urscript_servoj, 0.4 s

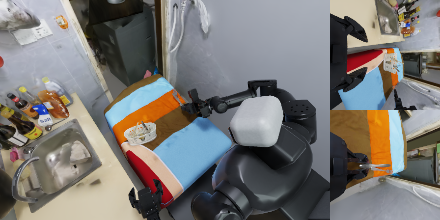R joints -57 -49 85 -107 -99 3 -63, 537 -180 59, 70 -9 -71, -13 -99 0, 16. L joints 57 7 50 -162 28 50 -33, 263 338 179, 77 -21 -60, -27 -96 -1, 92. Camera 84 341 1032, 44 -34 -83, -61 -79 0
servoj([-0.9868, -0.8488, 1.4920, -1.8716, -1.7222, 0.0447, -1.1061]) # right
rq_move(211) # right
servoj([0.9998, 0.1280, 0.8671, -2.8244, 0.4852, 0.8687, -0.5706]) # left
rq_move(0) # left

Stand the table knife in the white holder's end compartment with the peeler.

servoj([-0.9955, -0.8180, 1.4380, -1.8947, -1.8471, 0.0153, -1.1669]) # right
rq_move(255) # right
